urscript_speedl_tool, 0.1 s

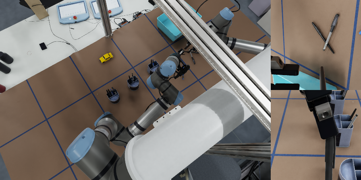R 359 1055 626, -59 71 -39, -55 0 84, 32. L 278 1023 573, 36 67 65, -60 70 -40, 8. Camera 1361, 0 95 30, 100 0 0

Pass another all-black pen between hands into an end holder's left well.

speedl(in_tool([0.000, 0.000, 0.000, 0.00, 0.00, 0.00]), a=5) # right
rq_move(163) # right
speedl(in_tool([-0.133, 0.140, 0.102, -0.83, 0.02, 0.35]), a=5) # left
rq_move(255) # left
